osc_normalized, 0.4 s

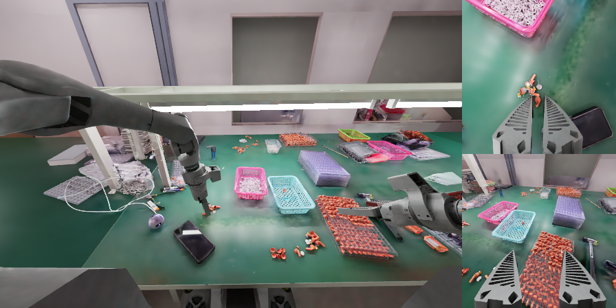R 166 -420 131, 71 18 -68, 25 -97 0, 118. L 254 136 25, 5 -12 -99, -91 -42 1, 28. Base. Camera -242 24 570, 88 0 -47, 0 -100 -1

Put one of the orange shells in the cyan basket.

[0.000, 0.000, 0.000, 0.000, 0.000, 0.000, -0.97, 0.000, 0.001, -0.036, 0.000, 0.000, 0.000, 0.50, 0.000, 0.000, 0.000]
